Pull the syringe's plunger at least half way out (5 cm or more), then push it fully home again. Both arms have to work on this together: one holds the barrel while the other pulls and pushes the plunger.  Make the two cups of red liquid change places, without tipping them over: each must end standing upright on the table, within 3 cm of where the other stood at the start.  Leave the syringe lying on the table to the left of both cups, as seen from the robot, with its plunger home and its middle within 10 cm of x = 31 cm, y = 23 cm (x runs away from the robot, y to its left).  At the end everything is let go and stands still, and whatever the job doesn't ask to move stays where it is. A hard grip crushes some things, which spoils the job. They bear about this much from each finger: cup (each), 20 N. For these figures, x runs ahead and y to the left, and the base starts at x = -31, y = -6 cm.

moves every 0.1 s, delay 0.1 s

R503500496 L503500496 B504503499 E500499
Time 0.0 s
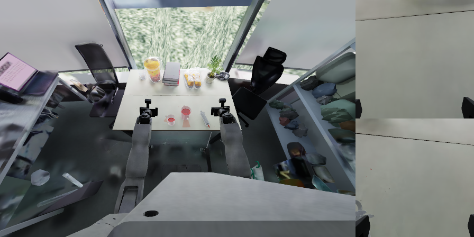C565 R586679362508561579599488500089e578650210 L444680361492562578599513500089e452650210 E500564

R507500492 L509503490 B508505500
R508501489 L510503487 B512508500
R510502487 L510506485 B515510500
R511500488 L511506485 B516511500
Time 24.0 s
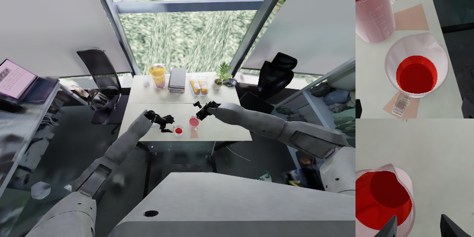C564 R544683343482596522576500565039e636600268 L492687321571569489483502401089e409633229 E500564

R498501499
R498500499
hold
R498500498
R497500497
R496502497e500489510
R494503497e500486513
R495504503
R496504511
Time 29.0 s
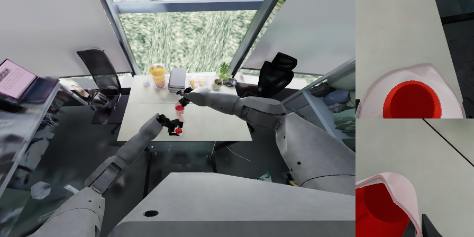C564 R511691376483597519576500565006e593596297 L505699317564576489482501402089e417637231 E500564

R500490509 L499500500500500500482
R500491508 L499500500500500500491
R500494506
R500497502
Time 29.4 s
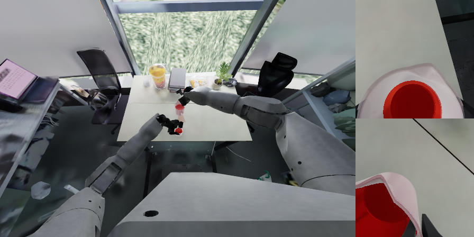C564 R511689378483596521576499565006e593596298 L505698317564576489482501402073e417637231 E500564

hold
hold
hold
hold
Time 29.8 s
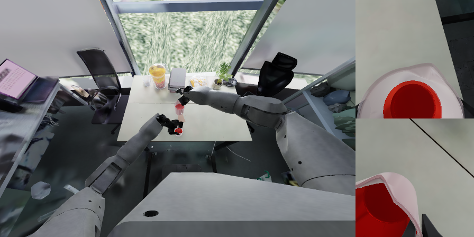C564 R511689378483596521576499565006e593596298 L505698317564576489482501402073e417637231 E500564

hold
L500497500
L500494500
L502488501
L505481501
L513483505
L520486510
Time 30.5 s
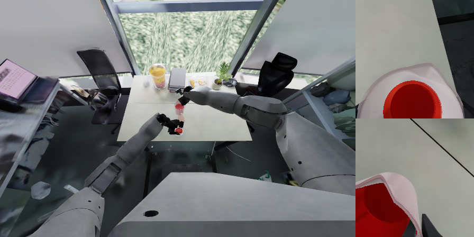C564 R511689378483596521576499565006e593596298 L506695317563577488482500402073e418637232 E500564

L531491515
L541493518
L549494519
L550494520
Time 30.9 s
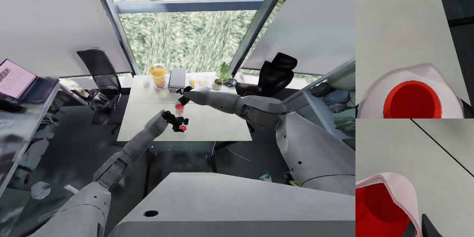C564 R510689378483596521576499565006e593596298 L516694322563577489482500402073e425638237 E500564

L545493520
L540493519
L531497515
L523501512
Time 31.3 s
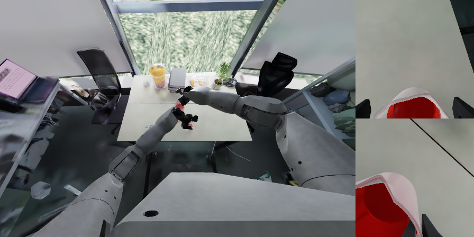C564 R511689378483596521576499565006e593596298 L533693328564576488481500402072e437640245 E500564

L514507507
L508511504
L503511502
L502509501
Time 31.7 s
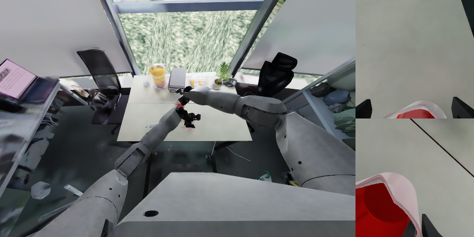C564 R511689378483596521576499565006e593596298 L537696331564576488482500402071e443640248 E500564

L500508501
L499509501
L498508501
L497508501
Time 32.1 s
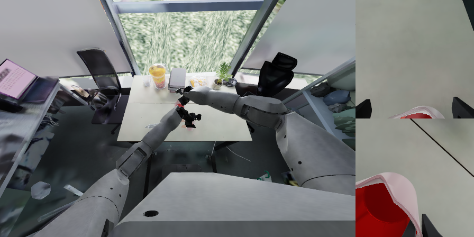C564 R511689378483596521576499565006e593596298 L539696332565575488481501402072e444639249 E500564

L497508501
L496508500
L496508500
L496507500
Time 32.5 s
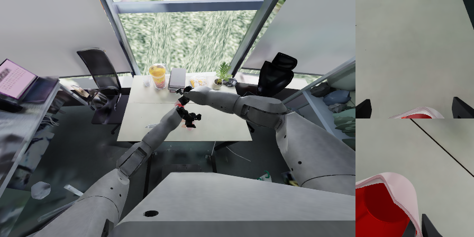C564 R511689378483596521576499565006e593596298 L539696332565575488481501402072e444639249 E500564

L496507500
L496507500
L496507500
L496507500
L497507500
L496507500
L496505500
L497502500
L496499499500499502518
L496496498500499502518
L496496495500500501511
L496498494
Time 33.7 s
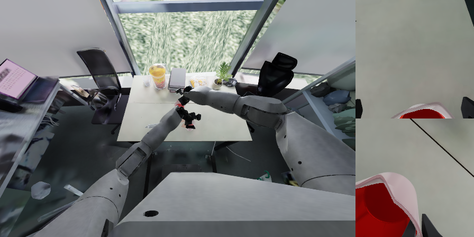C564 R511689378483596521576499565006e593596298 L538696332564576489482501402089e443640248 E500564

L492500492500499500500
L489501492
L485503493
L482502498
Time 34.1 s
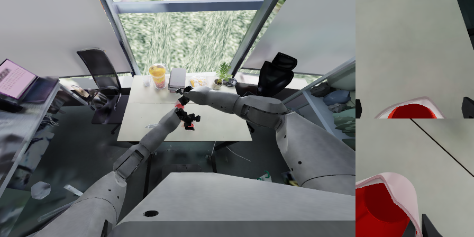C564 R510689378483596521576499565006e593596298 L535697328563576489482500402089e440640245 E500564

L483500501500498500500
L486500502
L492500500
L495500499
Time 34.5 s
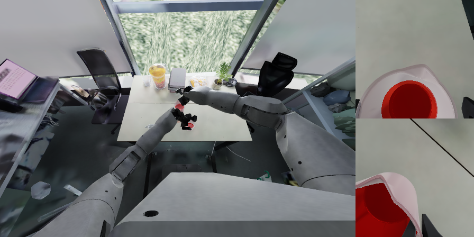C564 R510689378483596521576499565006e593596298 L529697329563577490484500401089e437640244 E500564

L498499499
hold
hold
hold
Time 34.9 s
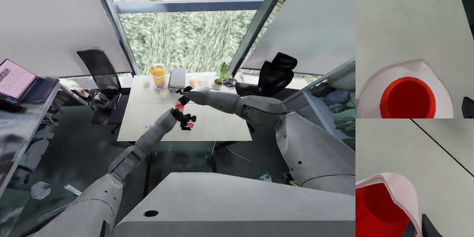C564 R510689378483596521576499565006e593596298 L529697329563577490484500401089e436640244 E500564

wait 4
L501501501
L501502502
L502503503
L503505504500499500500
L503504503
L504501502
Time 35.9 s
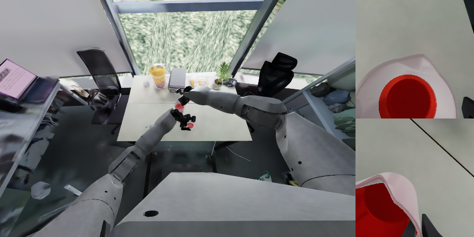C564 R510689378483596521576499565006e593596298 L529699329563577490485500401089e436640244 E500564

L503500501
L502500501
L502500502501500500481
L502500502501500500481
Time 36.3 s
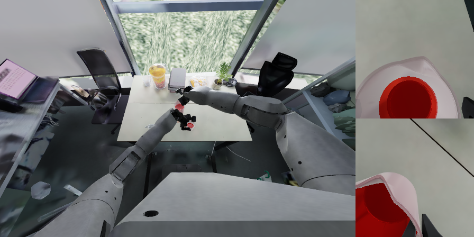C564 R510689378483596521576499565006e593596298 L529699329564576491485500401080e437640244 E500564

L502500501500500500491
L501500500
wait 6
L500498500
L500496500
L500493500
L500490500
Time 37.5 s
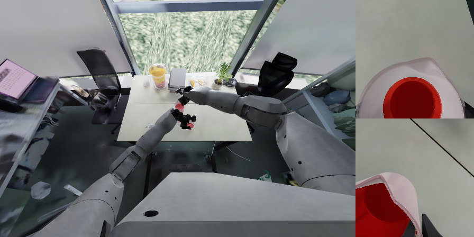C564 R511689378483596521576499565006e593596298 L529699329564577491485501401073e437640244 E500564

L503491500
L506494502
L511496503
L517496505500502500500
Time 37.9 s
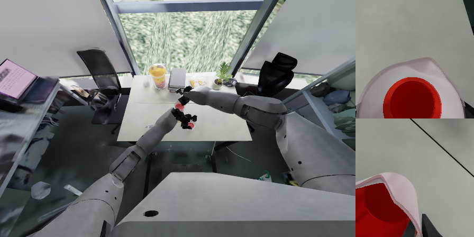C564 R510689378483596521576499565006e593596298 L530697329563577491485501401073e438640244 E500564

L519496505
L518496505
L511499503
L505503502
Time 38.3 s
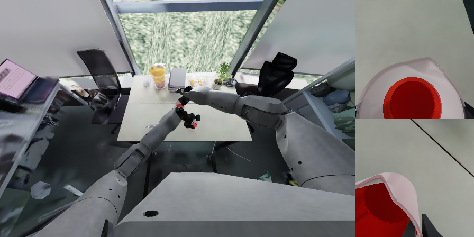C564 R511689378483596521576499565006e593596298 L537696330563577489483500401073e442640247 E500564

L501506502
L501506502
L501503501
L501502501
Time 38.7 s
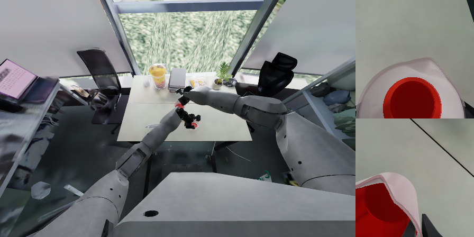C564 R510689378483596521576499565006e593596298 L538699331563577489484500401073e444640247 E500564

hold
hold
hold
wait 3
L500500501500500500517
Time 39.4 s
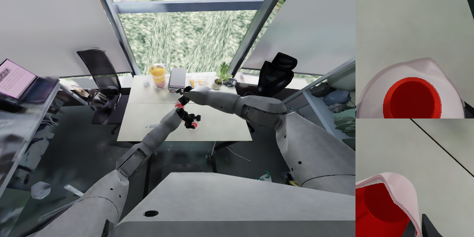C564 R511689378483596521576499565006e593596298 L538699331564576490483500401073e444640247 E500564

L500500501500500500517
L500499500501501500510
L501497500
L499494501500500499500
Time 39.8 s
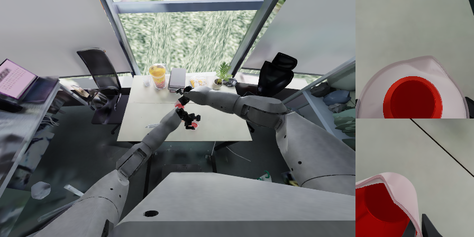C564 R511689378483596521576499565006e593596298 L538699331564576490484500401089e444640248 E500564

L498489501500500498500
L497481500499500495500
L493474500499500493500
L485476499499498494500
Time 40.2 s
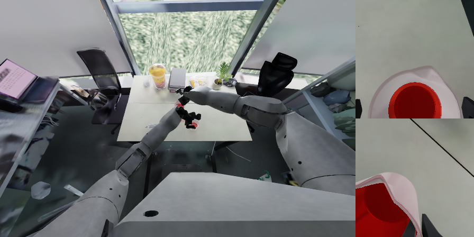C564 R511689378483596521576499565006e593596298 L538693332567573490483501401089e442640247 E500564

L480482495499497496500
R500500497 L467490489499492497500
R499500494 L456495485499488499500
R499501485 L445500480499486500500
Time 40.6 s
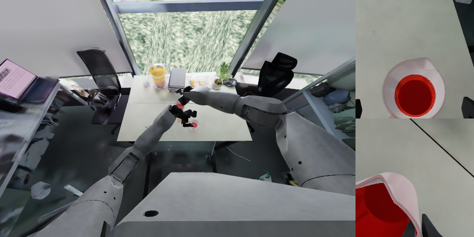C564 R510689378483596521576499565006e593596297 L530684332573568496491503400089e435640241 E500564

R500501487 L457504481499490500500
R500502482 L458502481499489500500
R501501489e507497499 L469499487499490499500
R499501478e513499496 L462496484499489498500
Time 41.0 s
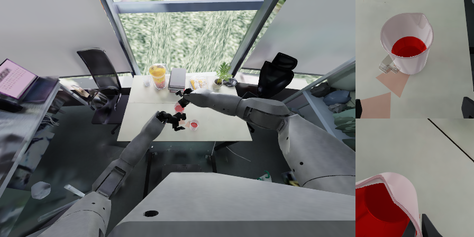C564 R510689372483596521576499565006e597597296 L512683327573567508509503400089e423640226 E500564

R500498485 L463502485499490500500
R498498476 L457500482499489500500
R500500484 L463500484499490500500
R498502470 L461498482499489499500
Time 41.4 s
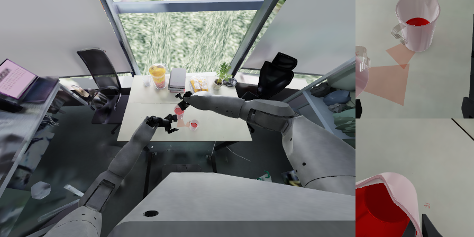C564 R510688365483596522576499565006e601597294 L497681323572566520525503403089e416639212 E500564

R500502479 L465500484499490500500
R497502467 L460499482499489500500
R500502479e510499496 L464500484499490500500
R498501469e514501493 L461499481499489499500
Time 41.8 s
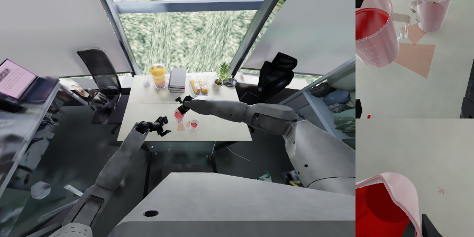C564 R509689356483596521576499565006e605599291 L481680319569565532540503408089e411636199 E500564

R501499481 L468500484499491499500
R498497472 L463499483499489499500
R499500480 L469500485499491499500
R498501470 L468498485499491499500
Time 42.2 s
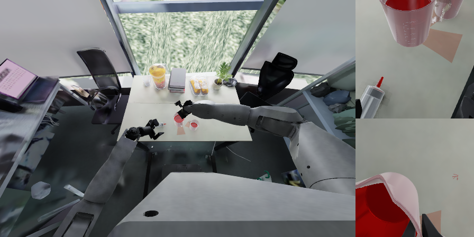C564 R509688345483596522576499565006e610600288 L464678315563564544556503417089e408632185 E500564

R499502464 L466499485499490499500
R496501461 L475498488499492499500
R497504464 L485501490499495500500
R499507476 L500501493
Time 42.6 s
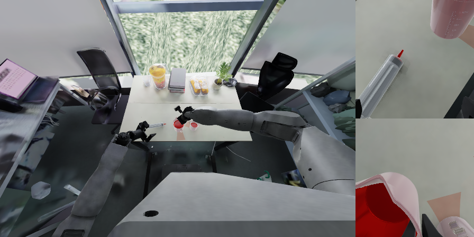C564 R508689333483596521576500565006e613603284 L452678311557565550564502424089e407629177 E500564

R500509482 L502498497
R501511490 L501499499
R500513493
R499512496
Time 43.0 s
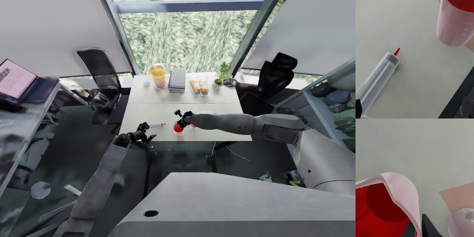C564 R509692329483596521576499565006e614604282 L453678310558564550564502424089e407629176 E500564

R500511498
R497508497
R496507496
R496506496
